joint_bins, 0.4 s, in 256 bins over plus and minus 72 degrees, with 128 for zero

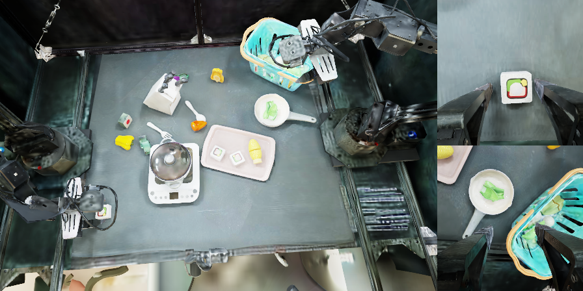R joints -30 -35 34 0 70 -44, 125 -251 224, 17 30 -94, 95 22 24, 51. L joints -69 -12 60 36 39 -100, -175 320 26, 1 -38 -92, -100 -5 1, 52. Camera -300 -20 808, 36 -2 -93, -7 -100 -1

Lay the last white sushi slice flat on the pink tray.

128 128 128 128 128 128 214 128 128 127 128 127 128 214
